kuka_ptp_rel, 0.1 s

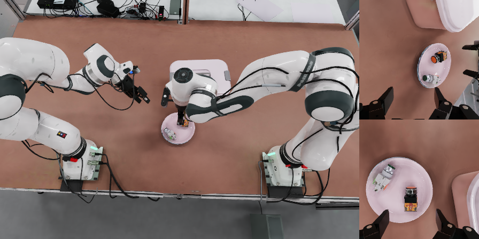R joints 64 14 7 -123 -6 137 -8, 189 9 142, 3 0 -100, 99 -12 3, 79. L joints -21 -13 -16 -159 -63 132 37, 241 207 160, -27 -57 -78, -31 -71 63, 70. Camera -271 25 1118, 40 -1 -92, 3 -100 2

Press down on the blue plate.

R: PTP_REL {A1 0.01, A2 -0.27, A3 0.02, A4 0.05, A5 0.02, A6 -0.29, A7 0.08}
R: GRIP(78.2)
L: GRIP(70.5)
